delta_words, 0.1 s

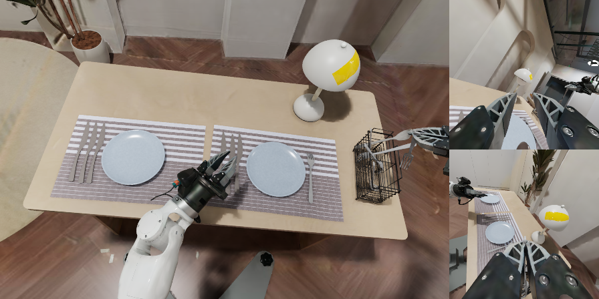R 495 525 344, -62 53 57, 50 -28 82, 4. L 72 658 330, 66 -21 72, 55 -52 -65, 29. Camera 849, 8 88 48, 100 -9 0

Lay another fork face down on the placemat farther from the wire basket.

R left 14 down 5 near 1 ccw 8 tipright 7 close 4 L right 19 up 6 away 2 cw 3 tipright 3 close 1
